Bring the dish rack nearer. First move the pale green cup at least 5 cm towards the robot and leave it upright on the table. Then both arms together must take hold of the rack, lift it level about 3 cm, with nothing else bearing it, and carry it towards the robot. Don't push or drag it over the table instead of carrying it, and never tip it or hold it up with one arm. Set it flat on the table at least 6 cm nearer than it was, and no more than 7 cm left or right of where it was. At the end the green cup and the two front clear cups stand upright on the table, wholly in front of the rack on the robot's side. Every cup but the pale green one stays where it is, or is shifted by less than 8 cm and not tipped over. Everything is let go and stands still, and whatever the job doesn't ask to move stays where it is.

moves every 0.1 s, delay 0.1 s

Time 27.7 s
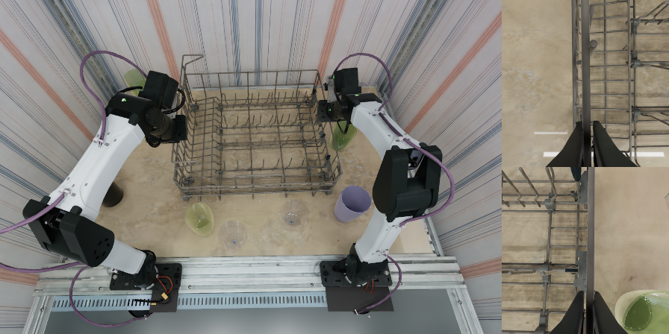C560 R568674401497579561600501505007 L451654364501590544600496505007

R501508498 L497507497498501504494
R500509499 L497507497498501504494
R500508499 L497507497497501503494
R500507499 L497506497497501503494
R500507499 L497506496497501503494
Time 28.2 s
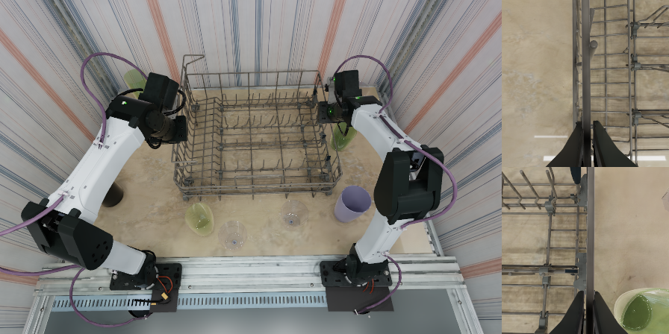C560 R568675401497578562600500504007 L451654364501589546600497505007

R500506499 L497506496497501503494
R500506499 L497506496497501503494
R500506499 L497506495497501502494
R500506499 L497506495497501502494
R500506499 L497506495497501502494
R500506499 L497506495496501502494
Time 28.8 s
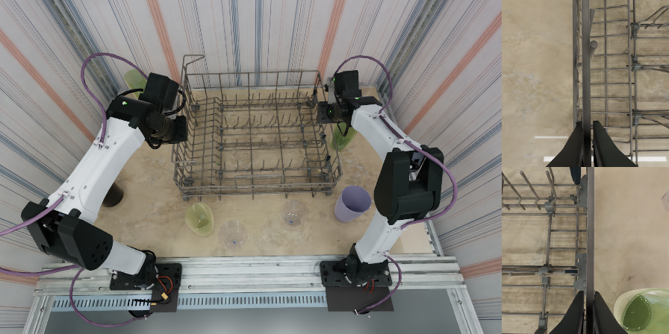C560 R568675401497578562600500504007 L451654364500588547600497505007

R500505499 L497505496496501502494
R500505499 L497505496496501502494
R500505499 L497505496497501502494
R500505499 L497505496497501502494
R500505499 L497505496497501502494
R500505499 L497505496497500502494
R500505499 L497505496497500502494
R500505499 L498505496497500502494
R500505499499500500540 L498505496497500501540
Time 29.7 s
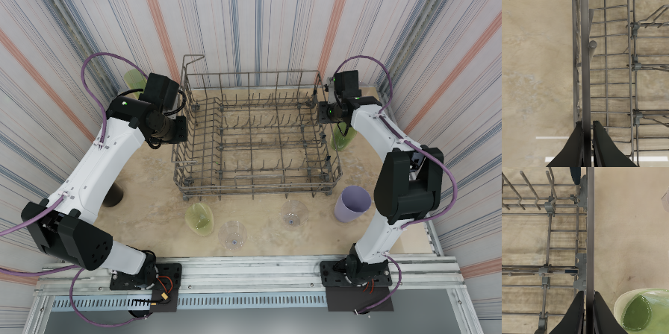C560 R568675401497578562600500504007 L451654364500588547600497504007

R500505499499500500540 L497505496497499501540
R500509494496503503537 L502506495496500499538
R501521484488506506511 L515511491492503494512
R501519476486507507506 L518503488492504492506
R502511472485507507500 L518495485492504492500
